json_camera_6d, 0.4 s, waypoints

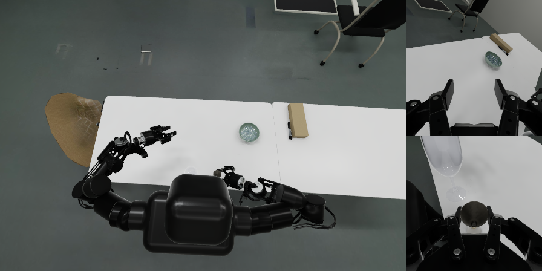R 77 221 1094, -73 -14 67, 45 -83 32, 48. L -168 -28 1034, 80 -31 51, 60 48 -64, 63. Camera 1212, 2 -34 -94
{"right": {"position": [0.077, 0.221, 1.094], "rotation": [-0.513, -0.532, -0.674, 0.451, -0.835, 0.315], "gripper": 0.048}, "left": {"position": [-0.168, -0.028, 1.034], "rotation": [0.052, -0.819, -0.571, 0.595, 0.484, -0.641], "gripper": 0.063}}

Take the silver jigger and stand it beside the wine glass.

{"right": {"position": [0.076, 0.221, 1.094], "rotation": [-0.512, -0.532, -0.674, 0.451, -0.834, 0.316], "gripper": 0.070}, "left": {"position": [-0.169, -0.028, 1.035], "rotation": [0.054, -0.821, -0.568, 0.597, 0.483, -0.641], "gripper": 0.065}}
